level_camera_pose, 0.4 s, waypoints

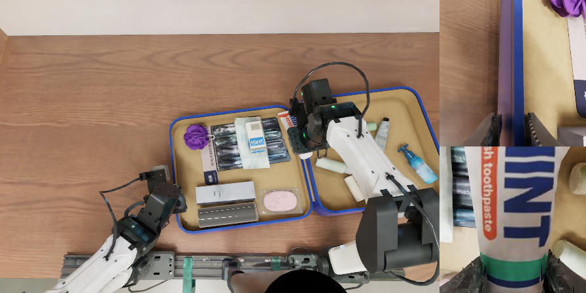R 207 801 296, -4 99 13, 98 2 22, 38. L -142 870 189, 16 75 64, 94 -31 12, 15. Camera 914, -2 94 34, 100 2 0
R552700324496599513598502522038 L464718297516575564594469512015

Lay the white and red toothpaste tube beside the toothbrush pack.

R542707328498599517599500513030 L464718297516575564594469512008
